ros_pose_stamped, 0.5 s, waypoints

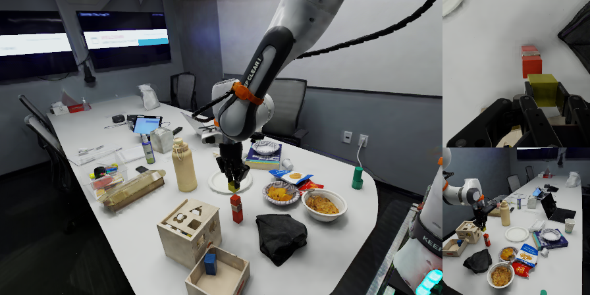R 512 94 180, 0 -1 -100, -100 -5 0, 29. Camera 42 499 615, 71 -56 -43, -65 -76 -10
pose: {position: {x: 0.5125, y: 0.0939, z: 0.1798}, orientation: {x: 0.724, y: -0.690, z: 0.001, w: 0.003}}
gripper: {position: 0.0293}

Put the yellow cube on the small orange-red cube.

pose: {position: {x: 0.5184, y: 0.0860, z: 0.1587}, orientation: {x: 0.737, y: -0.675, z: -0.012, w: 0.010}}
gripper: {position: 0.0000}
